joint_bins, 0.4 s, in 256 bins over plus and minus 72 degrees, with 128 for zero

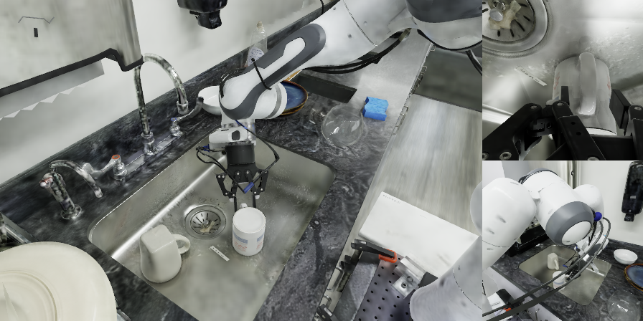R joints -45 49 39 -107 -9 115 -140, 483 4 -67, -46 41 -79, -68 -73 2, 45. Camera 194 451 545, 43 -62 -65, -80 -60 5

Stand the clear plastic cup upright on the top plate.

124 112 127 124 132 126 149 132
